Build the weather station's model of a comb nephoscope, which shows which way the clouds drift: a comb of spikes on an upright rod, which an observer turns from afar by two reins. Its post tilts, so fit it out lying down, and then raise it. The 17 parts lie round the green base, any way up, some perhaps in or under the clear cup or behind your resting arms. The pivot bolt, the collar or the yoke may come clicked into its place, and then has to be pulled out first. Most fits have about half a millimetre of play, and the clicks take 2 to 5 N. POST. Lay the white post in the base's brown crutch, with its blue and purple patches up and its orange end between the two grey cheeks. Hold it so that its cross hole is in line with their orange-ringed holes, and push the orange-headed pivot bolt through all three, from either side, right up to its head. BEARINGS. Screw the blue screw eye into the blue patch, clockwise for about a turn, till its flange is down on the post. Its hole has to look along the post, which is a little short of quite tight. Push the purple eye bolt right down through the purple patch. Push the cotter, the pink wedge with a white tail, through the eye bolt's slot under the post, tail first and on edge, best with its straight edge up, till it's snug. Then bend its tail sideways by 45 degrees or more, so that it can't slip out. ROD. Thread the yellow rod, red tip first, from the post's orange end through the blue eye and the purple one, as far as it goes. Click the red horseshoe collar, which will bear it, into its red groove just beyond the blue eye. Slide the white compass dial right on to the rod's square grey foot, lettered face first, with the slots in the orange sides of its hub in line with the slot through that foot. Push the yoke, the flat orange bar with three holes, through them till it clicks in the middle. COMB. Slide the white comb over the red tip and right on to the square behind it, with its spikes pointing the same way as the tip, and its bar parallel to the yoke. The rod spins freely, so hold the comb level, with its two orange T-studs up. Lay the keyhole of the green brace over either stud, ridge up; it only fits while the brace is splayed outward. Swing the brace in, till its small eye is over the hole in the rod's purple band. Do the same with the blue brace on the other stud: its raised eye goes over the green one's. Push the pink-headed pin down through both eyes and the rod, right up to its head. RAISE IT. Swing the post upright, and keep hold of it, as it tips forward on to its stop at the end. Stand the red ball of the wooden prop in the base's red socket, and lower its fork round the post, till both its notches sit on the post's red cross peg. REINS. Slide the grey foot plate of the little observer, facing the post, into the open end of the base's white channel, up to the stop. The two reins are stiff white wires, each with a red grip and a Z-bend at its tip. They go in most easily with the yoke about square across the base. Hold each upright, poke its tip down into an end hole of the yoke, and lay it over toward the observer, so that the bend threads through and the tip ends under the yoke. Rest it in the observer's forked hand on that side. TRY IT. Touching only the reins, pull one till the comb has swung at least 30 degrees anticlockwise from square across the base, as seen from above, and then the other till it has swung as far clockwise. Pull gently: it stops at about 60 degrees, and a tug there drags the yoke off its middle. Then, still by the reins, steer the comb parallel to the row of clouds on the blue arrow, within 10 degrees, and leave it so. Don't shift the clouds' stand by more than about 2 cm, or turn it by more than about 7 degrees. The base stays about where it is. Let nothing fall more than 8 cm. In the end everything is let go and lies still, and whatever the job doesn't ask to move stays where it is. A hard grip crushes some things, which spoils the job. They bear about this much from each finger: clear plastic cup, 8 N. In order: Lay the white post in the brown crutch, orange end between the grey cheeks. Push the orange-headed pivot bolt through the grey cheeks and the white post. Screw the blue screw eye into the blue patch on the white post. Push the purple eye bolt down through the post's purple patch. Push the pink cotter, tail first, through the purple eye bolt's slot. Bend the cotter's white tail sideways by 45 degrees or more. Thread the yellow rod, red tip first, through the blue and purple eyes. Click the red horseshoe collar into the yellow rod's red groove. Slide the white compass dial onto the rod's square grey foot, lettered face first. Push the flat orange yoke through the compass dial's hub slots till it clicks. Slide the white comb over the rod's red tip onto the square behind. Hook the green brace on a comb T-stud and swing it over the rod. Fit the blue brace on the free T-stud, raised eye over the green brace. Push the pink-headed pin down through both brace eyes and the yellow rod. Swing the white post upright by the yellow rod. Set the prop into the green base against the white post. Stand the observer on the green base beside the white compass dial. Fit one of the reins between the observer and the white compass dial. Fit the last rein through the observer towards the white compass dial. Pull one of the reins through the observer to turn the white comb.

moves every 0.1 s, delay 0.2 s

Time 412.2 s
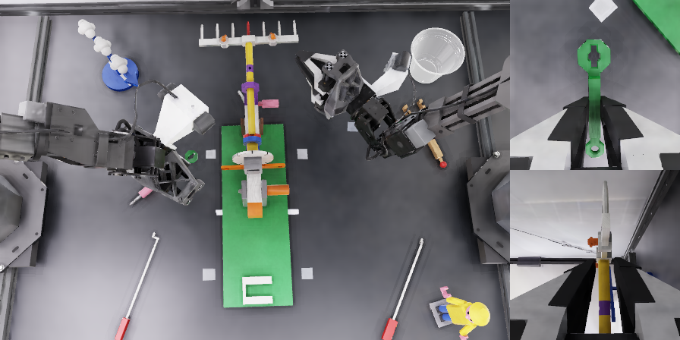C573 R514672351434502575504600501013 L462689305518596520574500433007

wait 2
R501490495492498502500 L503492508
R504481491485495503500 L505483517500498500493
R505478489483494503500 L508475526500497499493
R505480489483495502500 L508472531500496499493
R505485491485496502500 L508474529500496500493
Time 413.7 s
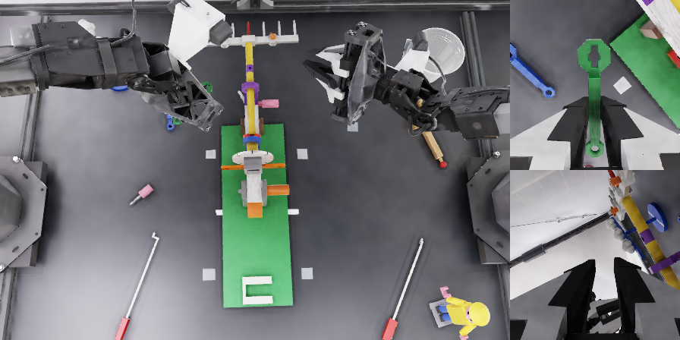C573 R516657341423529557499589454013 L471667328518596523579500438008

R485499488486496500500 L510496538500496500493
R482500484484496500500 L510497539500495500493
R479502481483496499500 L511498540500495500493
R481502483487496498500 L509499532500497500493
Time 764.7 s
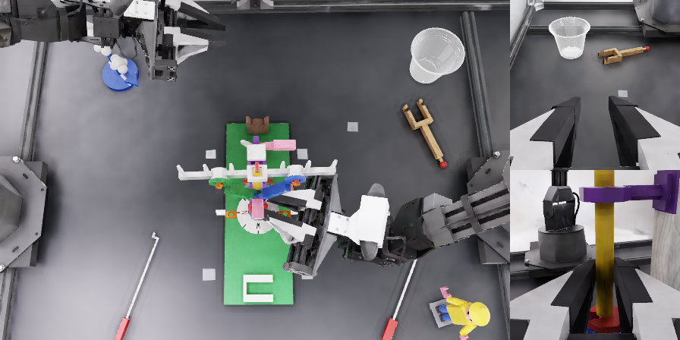C573 R496659284407475526527499596011 L485650346598519502502500400021

R500501500500500500514
hold
R500501500500500500496
R500507500500500498489
R500507501500501498494
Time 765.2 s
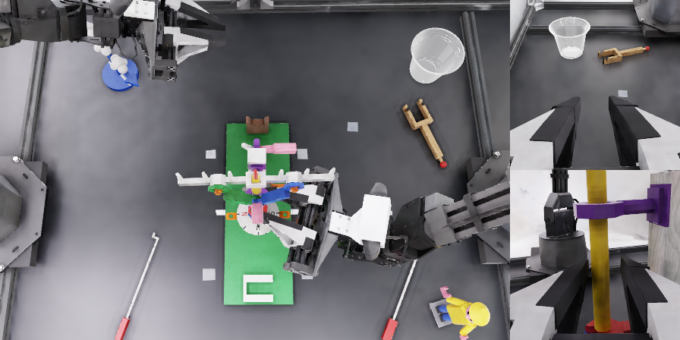C573 R496657284407473526527500596020 L485650346598519502502500400021

R500507501
R499506501
R499506502
R500505501500500498508
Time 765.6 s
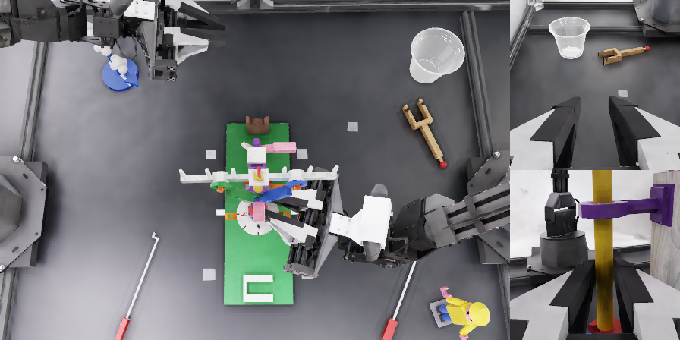C573 R496657283407473526527500596012 L485650346598519502502500400021

R500502501500500499508
R500501501500500500505
hold
hold
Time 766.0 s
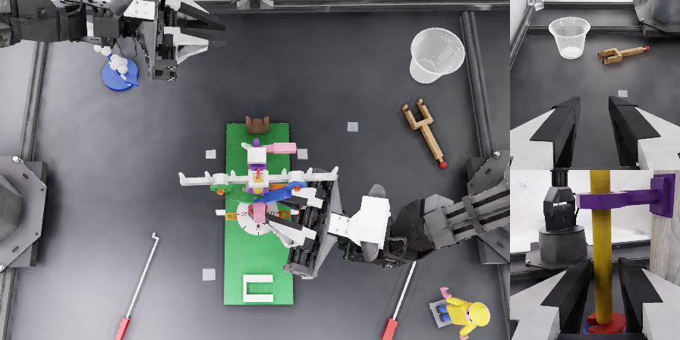C573 R496658284407475526527500596019 L485650346598519502502500400021

hold
R507502498
R513503497
R512504496
R512504493
R512504494
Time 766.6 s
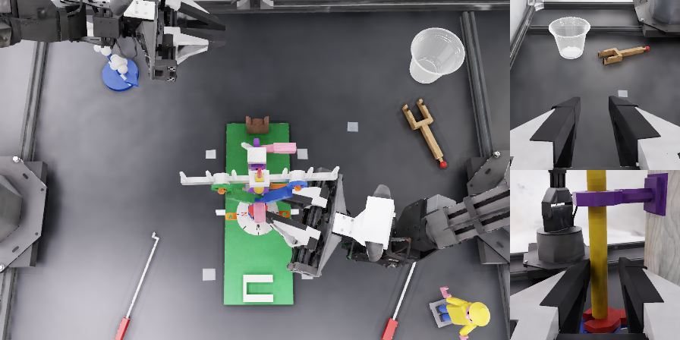C573 R498659284407474526527499596020 L485650346598519502502500400021

R512505495
R511505495
R510504495
R510505495
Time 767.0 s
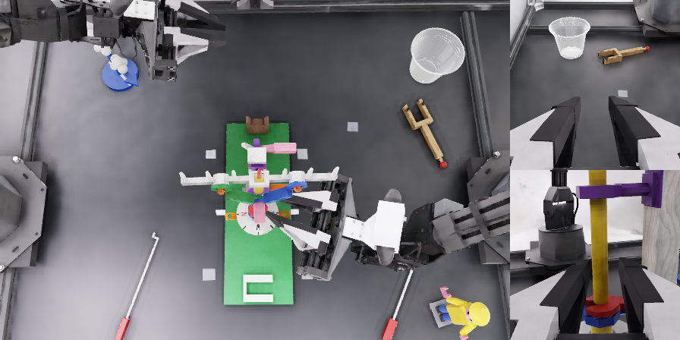C573 R501660283407474526527499596020 L485650346598519502502500400021

R510505495
R507504496
R505504497
R503503497
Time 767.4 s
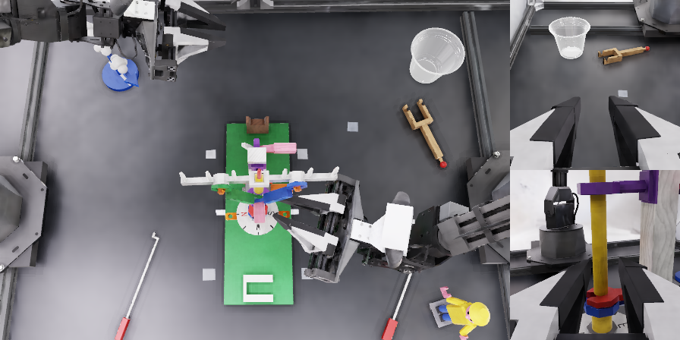C573 R504660282407473526527500596020 L485650346598519502502500400021

R503503498
R502503497
R502503497
R502502497
hold
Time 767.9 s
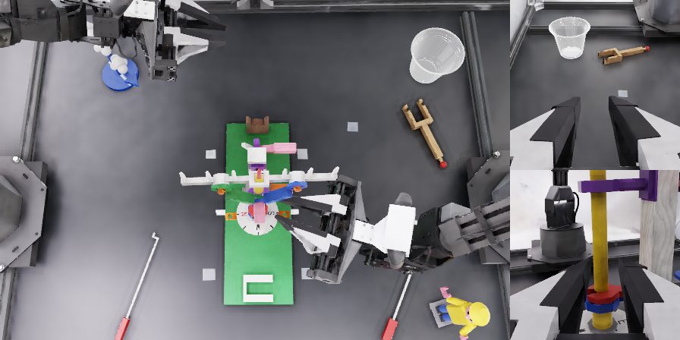C573 R505660282407474526527500596020 L485650346598519502502500400021

hold
hold
hold
R508494509499498496479
R517488518498497493479
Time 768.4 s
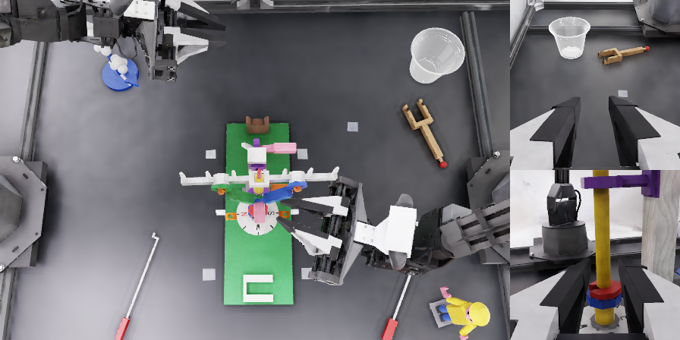C573 R505661281407474526527500596020 L485650346598519502502500400021

R522479527498497492492
R524477532498498491500
R522479527498498491500
R522480524499497491500
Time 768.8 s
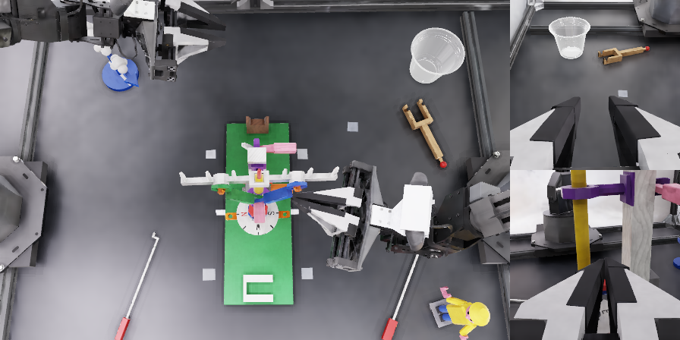C573 R511657286404484522522500597000 L485650346598519502502500400021

R522483522500497492500
R519486521500498493500
R506490517501498494500
R495492514501499495500
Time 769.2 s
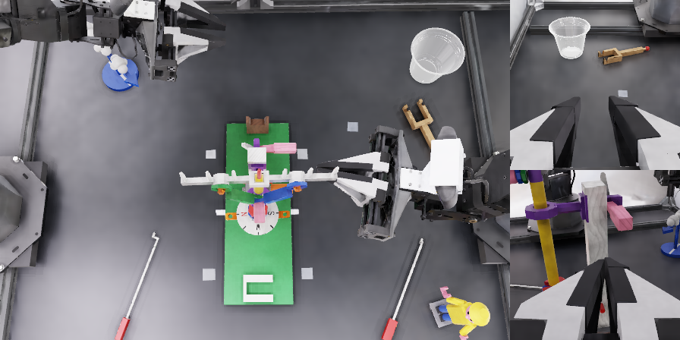C573 R519651294402495519519500598000 L485650346598519502502500400021

R490493513501499497500
R489491509
R489492506
R488492504
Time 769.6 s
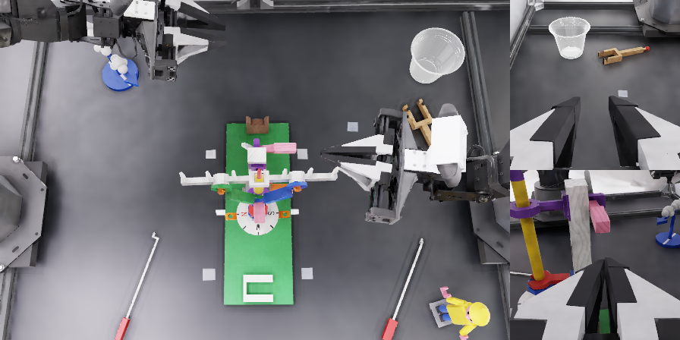C573 R520650298401502517517499599000 L485650346598519502502500400021

R487494504
R487495504
R486495504
R488496504
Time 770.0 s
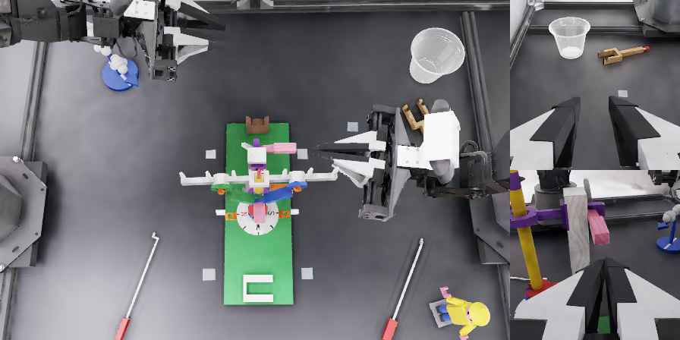C573 R517649299401501516516498599000 L485650346598519502502500400021

R491496504
R493495504
R495495504
R495496504
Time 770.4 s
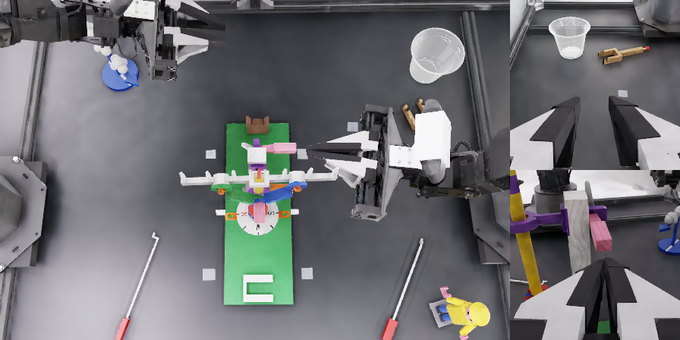C573 R515649299401501516516498599000 L485650346598519502502500400021

R495496504
R496496504
R497496503
R498498502
hold
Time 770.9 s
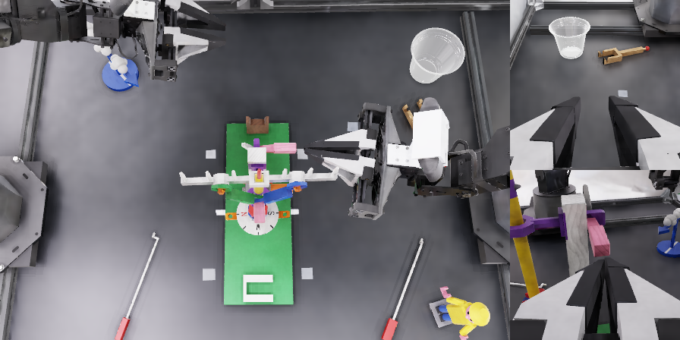C573 R514648299401500516516498599000 L485650346598519502502500400021

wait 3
R498500500
R497500499
R496499499500500499500
R496499498
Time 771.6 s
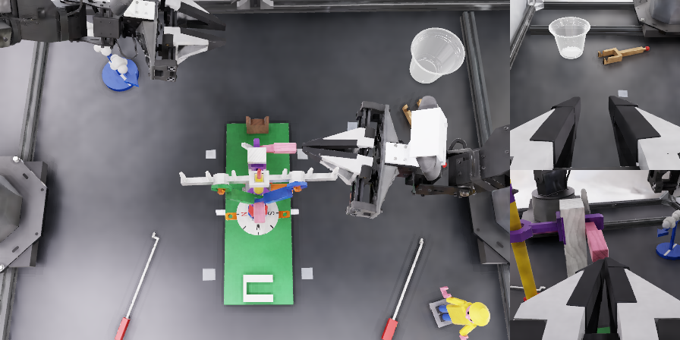C573 R513648300401500517517499599000 L485650346598519502502500400021

R496499499
R497499498
R497500498
R497499498
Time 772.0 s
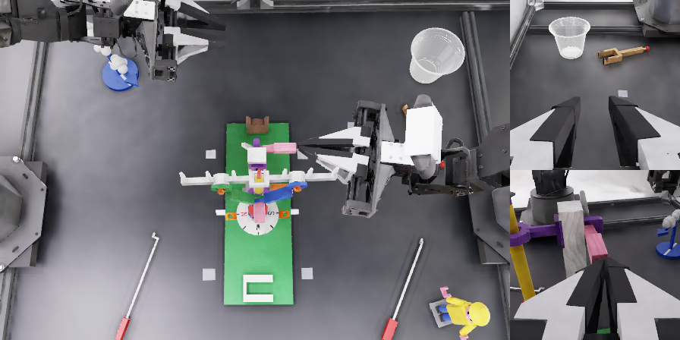C573 R512648300401501517517499599000 L485650346598519502502500400021

R497499498
R497499498
R497499498
R497500498
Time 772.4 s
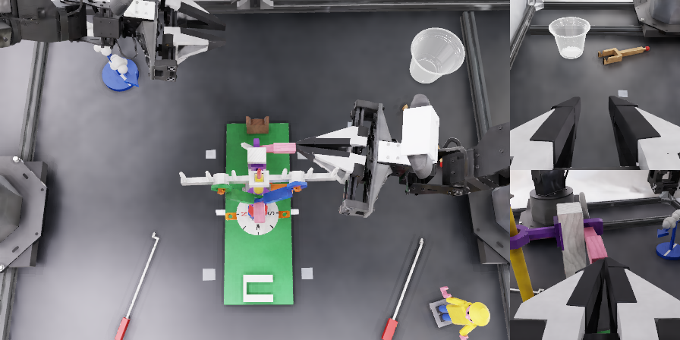C573 R511648300402501517517499598000 L485650346598519502502500400021

R497500498
R497499498
R498499497
R498499497
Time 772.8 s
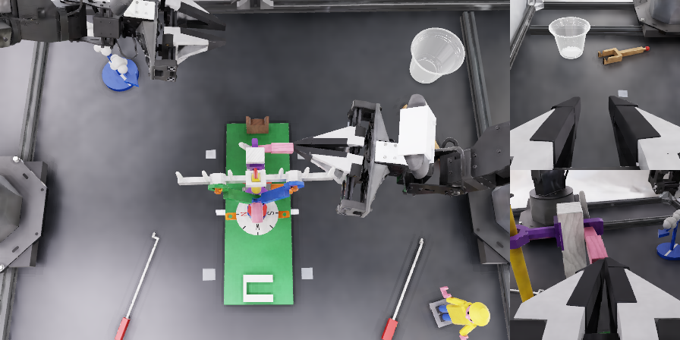C573 R510648300402501517517499598000 L485650346598519502502500400021

R498499497
R498499497
R499499497
R499499497
R499500497
R499499498
hold
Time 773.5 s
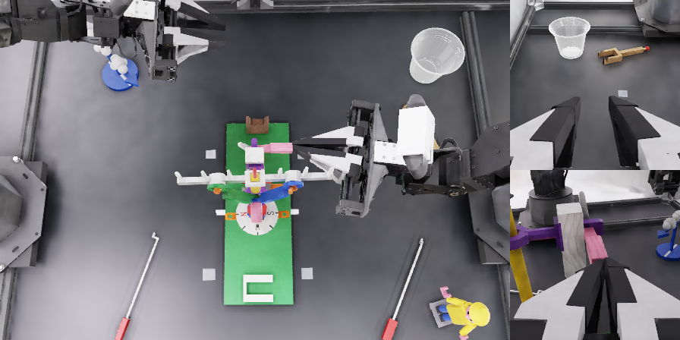C573 R510648300402501518518499598000 L485650346598519502502500400021

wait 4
R506500499
R511500498
R514501498
R512501500
R511503503
R512502504
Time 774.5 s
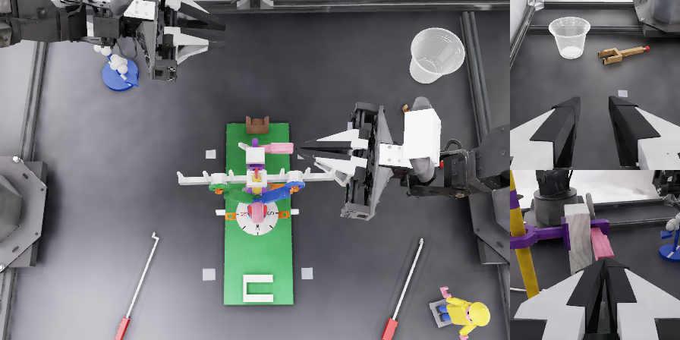C573 R512647299401501516516498599000 L485650346598519502502500400021

R513503505
R514503505
R514503506
R511503506
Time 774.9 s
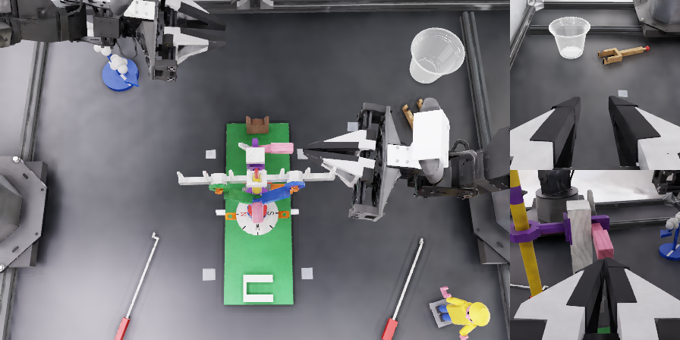C573 R514647298401501515515498599000 L485650346598519502502500400021

R508503507
R506503506
R506503506499503499500
R506504506499503499500
